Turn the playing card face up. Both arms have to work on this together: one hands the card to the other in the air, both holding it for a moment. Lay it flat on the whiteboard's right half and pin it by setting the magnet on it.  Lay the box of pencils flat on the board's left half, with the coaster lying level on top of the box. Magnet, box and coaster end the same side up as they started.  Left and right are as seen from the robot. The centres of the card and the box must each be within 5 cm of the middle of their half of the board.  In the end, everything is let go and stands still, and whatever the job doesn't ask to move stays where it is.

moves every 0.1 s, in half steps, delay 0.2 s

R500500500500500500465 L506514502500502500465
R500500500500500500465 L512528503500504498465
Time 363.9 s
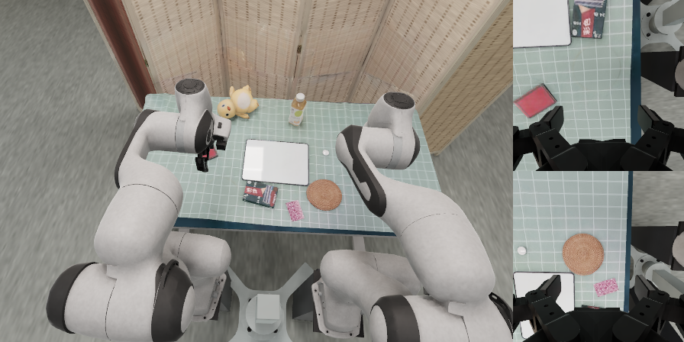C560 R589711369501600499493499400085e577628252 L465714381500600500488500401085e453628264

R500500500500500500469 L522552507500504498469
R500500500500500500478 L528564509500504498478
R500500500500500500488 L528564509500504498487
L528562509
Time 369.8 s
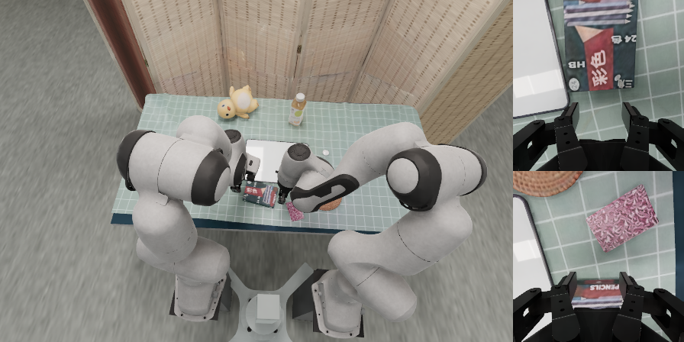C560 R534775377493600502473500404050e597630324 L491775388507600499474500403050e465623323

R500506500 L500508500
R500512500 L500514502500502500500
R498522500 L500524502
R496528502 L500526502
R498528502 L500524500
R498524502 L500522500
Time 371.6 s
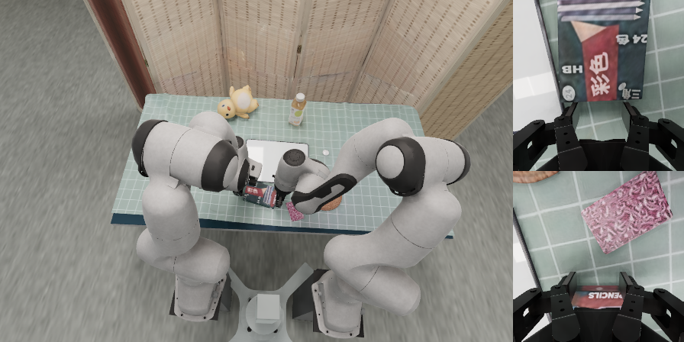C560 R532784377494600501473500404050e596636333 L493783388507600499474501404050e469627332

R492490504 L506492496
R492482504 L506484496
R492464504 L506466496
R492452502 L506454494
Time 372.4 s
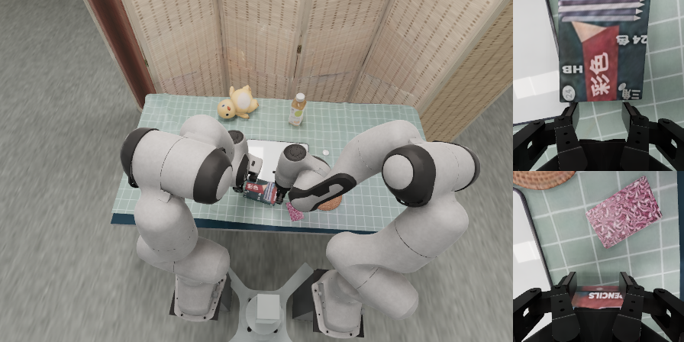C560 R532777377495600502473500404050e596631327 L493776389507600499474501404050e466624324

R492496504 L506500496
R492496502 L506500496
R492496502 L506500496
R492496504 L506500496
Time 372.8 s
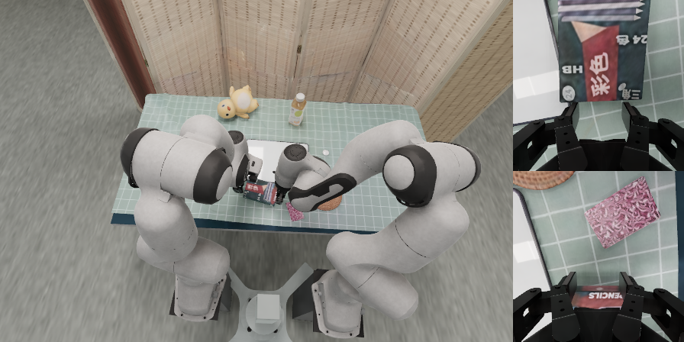C560 R532777377494600501473500404050e596632327 L493776388507600499474501404050e466624324

R492496504 L506500496
R492496504 L506500496
R492496502 L506500496
R492496502 L506500494
R492496502 L506500494
R492496502 L506500494
R492496502 L506500496
R493496514500498502500 L506500504498498500500
R493496526500494502500 L505500512
R494498552500492502500 L506500534498494502500
R493500568500492502500 L504500550498494502500
R492500552 L506500538
R492500552500496502500 L504500538498496500500
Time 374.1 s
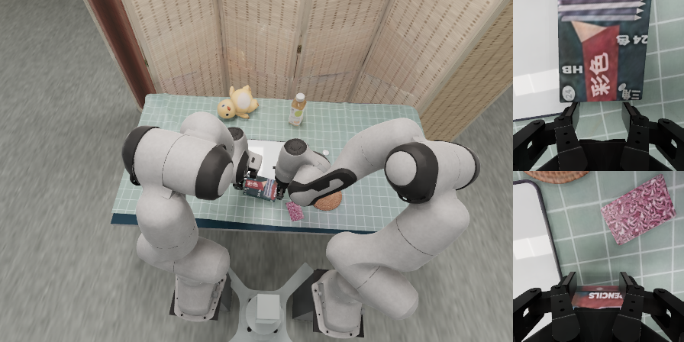C560 R532776384494600501477499403050e599634330 L493776394507600499478501403050e467625326

R493498558502494502500 L504498544500494500500
R493498574502492502500 L505498558
R493500572500494500500 L504502556498496500500
R493500570500494500500 L504502554498494500500
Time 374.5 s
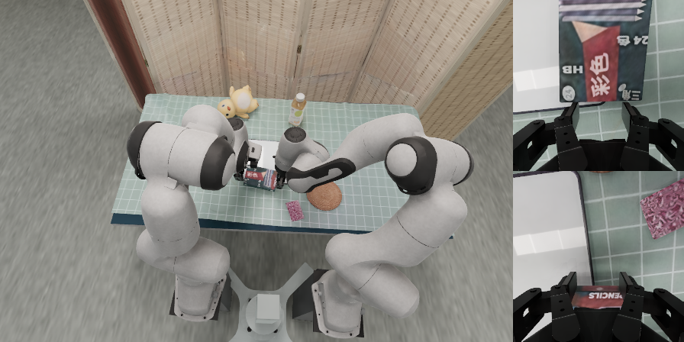C560 R532776396493600501480500402050e602639336 L493776404507600500482501402050e467627332

R493498570500494500500 L504500556
R493500570500494502500 L504498556498496500500
R493502570500492502500 L506500554498494500500
R493500558500494502500 L504500544
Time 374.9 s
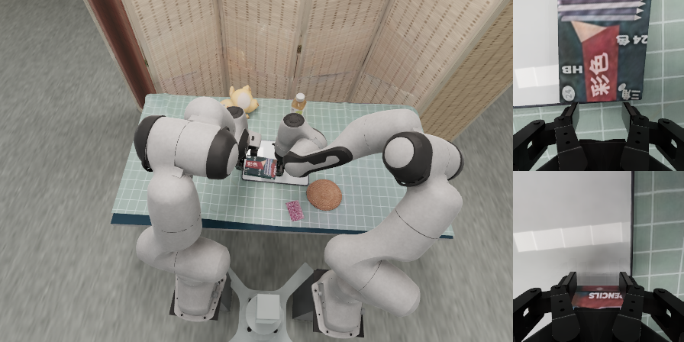C560 R532776410494600501485500401050e604645342 L493776417507600500486501401050e468631339

R492510548500494500500 L506510534498496502500
R492518542500492500500 L505520526498494502500
R491526528 L505526516
R493526514 L506524506
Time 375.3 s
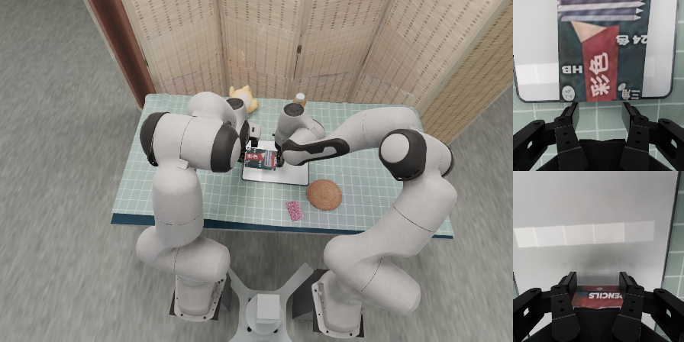C560 R533778421493600500489500401050e604652348 L492777426507600500490500400050e469634345

R492514502 L506512496
R492506502 L506504498
R494502502 L504500498
R496500502 L502500498
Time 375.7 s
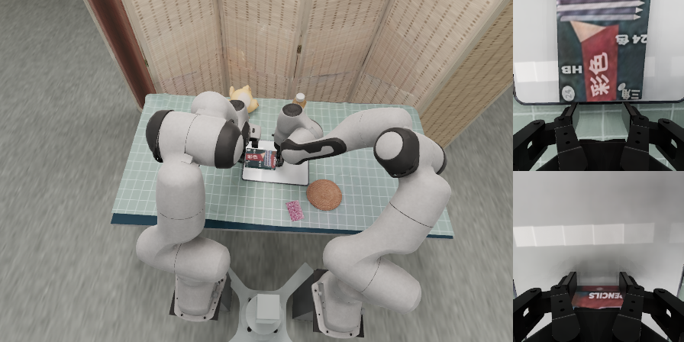C560 R533782423494600500491499400050e604656351 L492782427506600500491500400050e470637349

R504500502 L494500498
R512500501 L486500499
R516488499 L486488499
R514478495 L490476500
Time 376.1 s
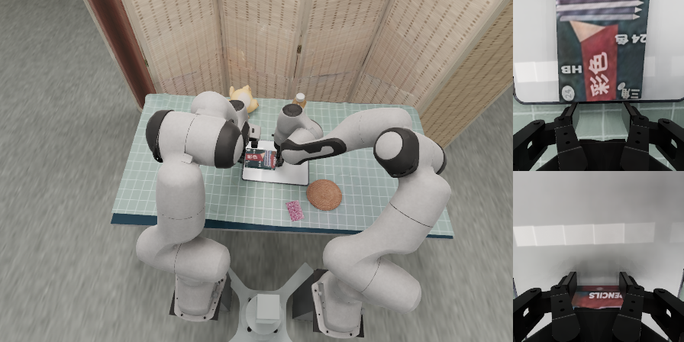C560 R533782424493600500491499400050e604655351 L492782427506600500491500400050e470637349

R504456496 L498454498
R502446494 L498442496
R504464496 L496462496
R506490496 L494488496
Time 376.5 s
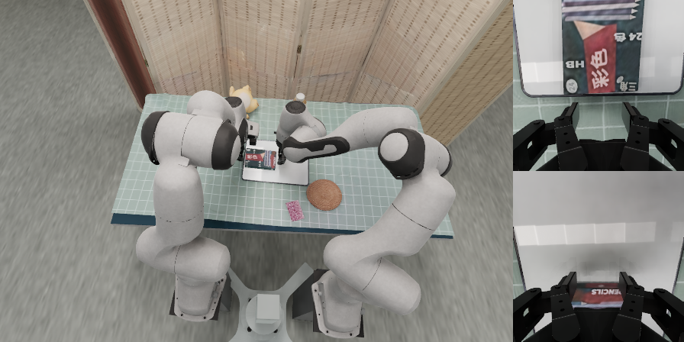C560 R534776424493600501491500400050e605653349 L491776428507600500491500400050e469635346

R504506496 L494508496
R502504498 L496502500
L498494500
L500496498
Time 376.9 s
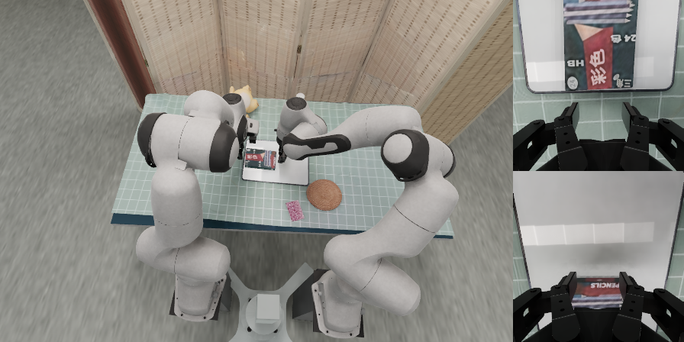C560 R534774424493600500491499400050e605651347 L490774428507600499491500400050e468633344

hold
hold
hold
hold
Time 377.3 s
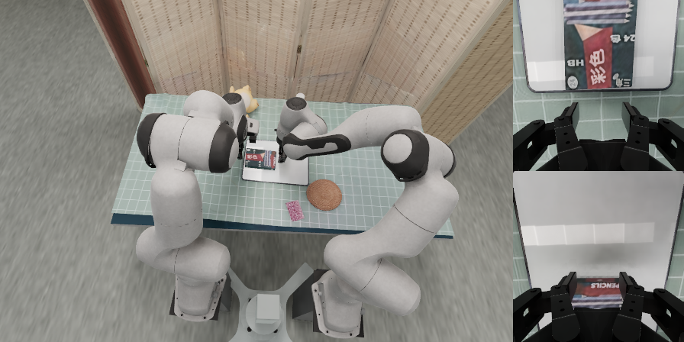C560 R535774423493600500491500400050e605650346 L490773427506600499491500400050e468633343

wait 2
R512500493500498500500 L512500491500496500500
R525500487500496500500 L523500483
R545500476500496500500 L545502468500496502500
R555500470500494498500 L554502460500494502500
R555500468 L554500462
R551498470500496500500 L552500462500496500500
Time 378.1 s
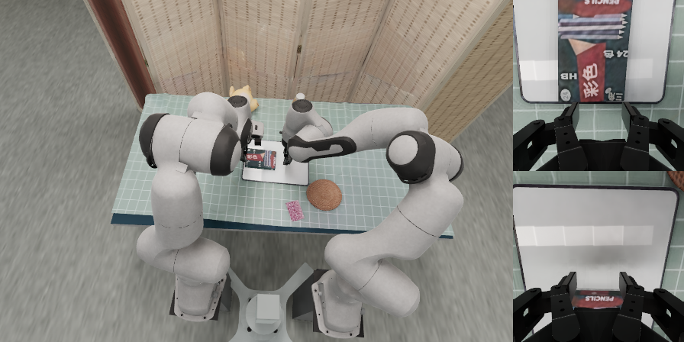C560 R541774420494600500494499400050e608648343 L497773423506600499494500400050e470632341

R553498470500494500500 L550500462500494502500
R559500465500494498500 L558502457500494502500
R533500479 L537500474
R531498479 L531500477500496500500
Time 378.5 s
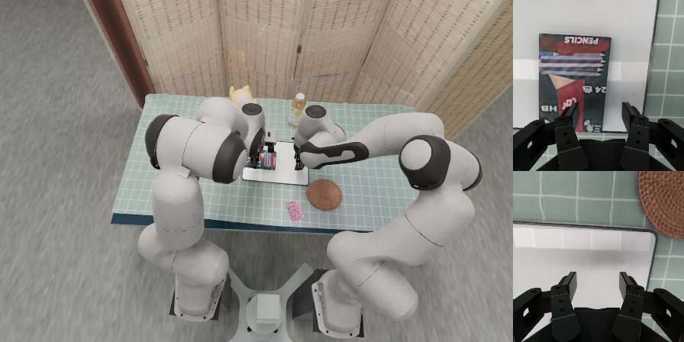C560 R553774414495600499498499400050e612644336 L508774415505600499498499400050e473631338

R541498476500496500500 L537500472
R565500465500494500500 L562502455500496502500
R537500478 L543500470
R529500481500498500500 L531500479500496502500
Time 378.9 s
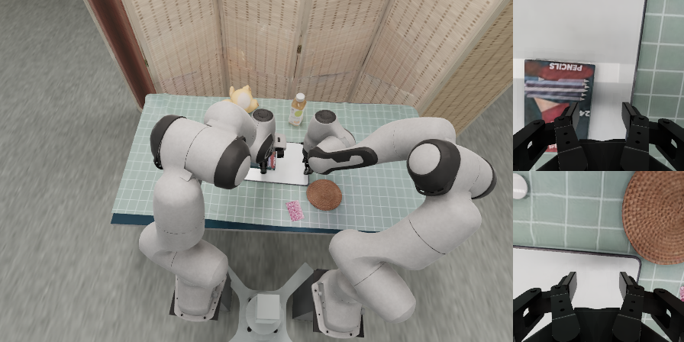C560 R563774409496600500500500400050e615641331 L517774408504600499500499400050e476631336

R537498478500496496500 L537500474
R563500467500496496500 L562502457500496502500
R539498478 L543502468
R531498481502496502500 L529502479500496502500
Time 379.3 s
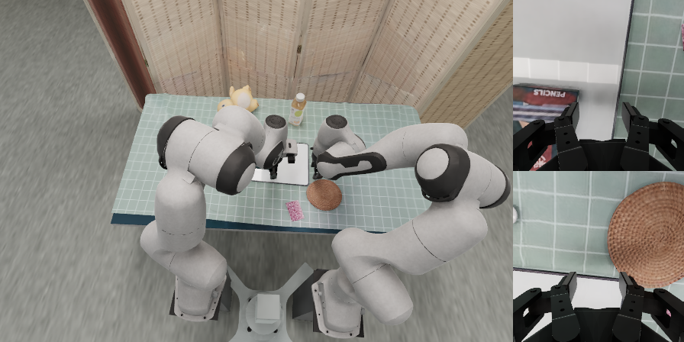C560 R572775403497600499503499400050e617638325 L527774402503600500503499400050e479630334

R539498476500494498500 L535502474
R563500467500496498500 L562504457500496502500
R537500480 L545502470
R531500483502496500500 L533502481500496502500
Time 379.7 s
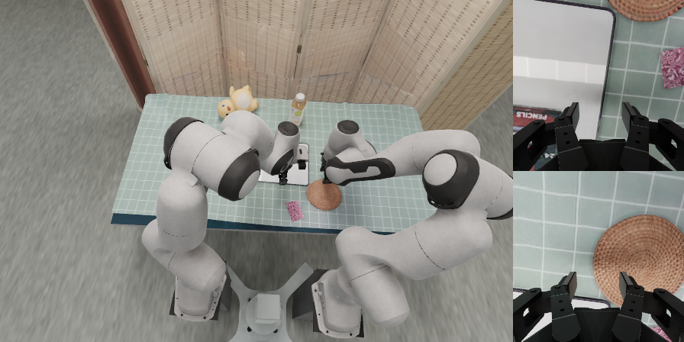C560 R581775398498600499506500400050e618636319 L536774395502600500506500400050e482631332

R539498476 L537502476
R557500467500496498500 L558502461500496502500
R539500480 L545504470
R524498489500496500500 L525502487
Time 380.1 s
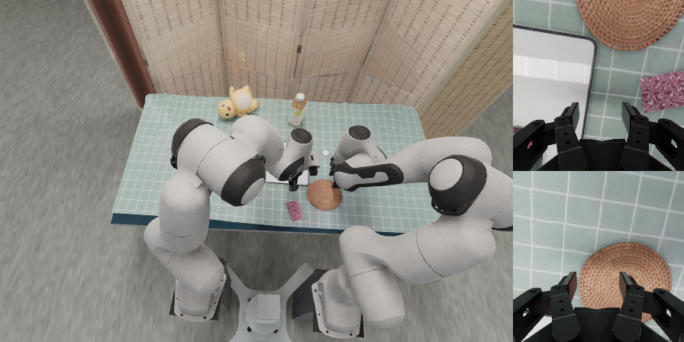C560 R591775393499600500508500400050e619634313 L545774389501600500508500400050e485631330

R522498489 L520502489500496500500
R529500483500498498500 L529502481
R523500487 L527502481498498502500
R514498493500498500500 L518502491
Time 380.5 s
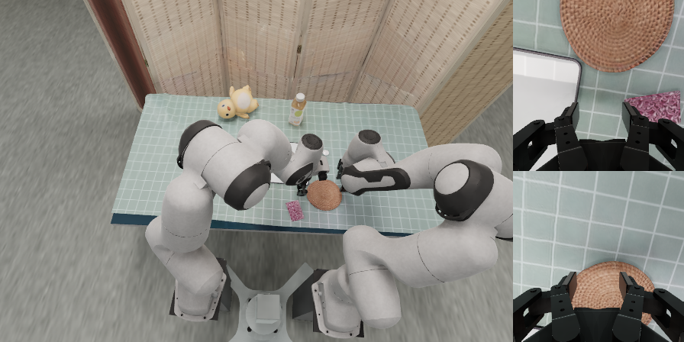C560 R597775389499600500510500401050e620633309 L552775385501600501511500401050e488632330

R512498495 L512502495
R512498495500498500500 L512502493500498500500
R508498496 L512502491
R508498496 L512500493500498500500
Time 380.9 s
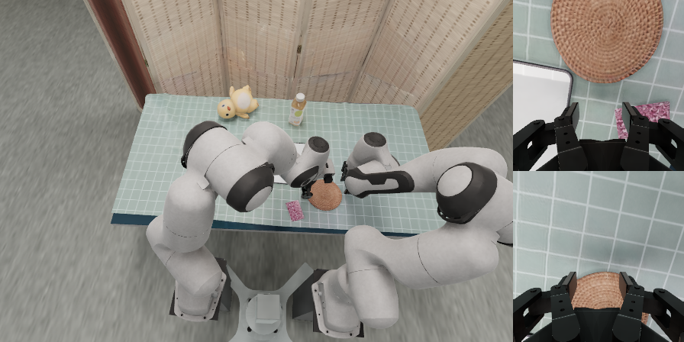C560 R601775388499600500511500401050e621632307 L556775382500600500512500401050e490633329

R512500493500498498500 L512502493
R510500496 L510502494500498502500
R504498500 L506502496
hold
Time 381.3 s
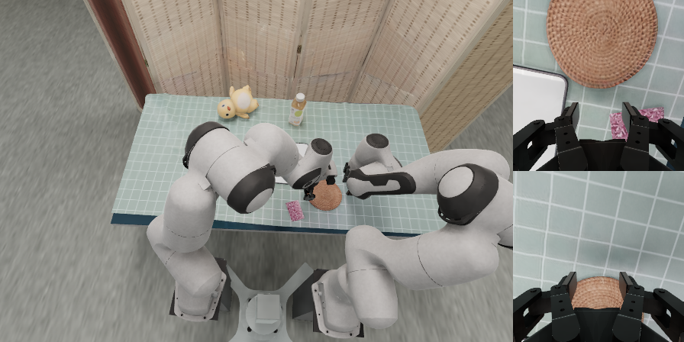C560 R603775386500600500513500401050e621632306 L558775381500600500513500401050e491633329

hold
hold
hold
hold
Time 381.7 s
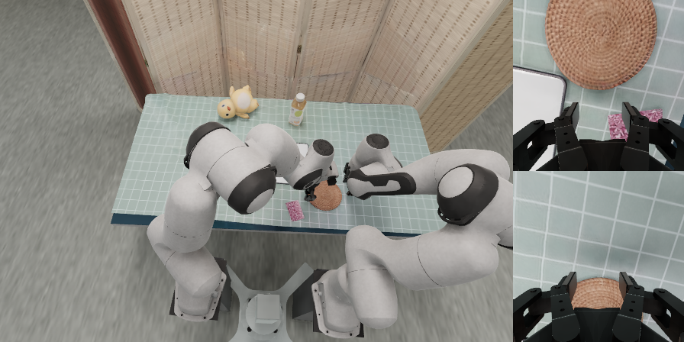C560 R603775386500600500513500401050e620632306 L558775380500600500514500401050e491633329

hold
R498508500 L504508502
R494516500 L506516504
R494530500 L504528504
R496538504 L502536502
R500538502 L500532500
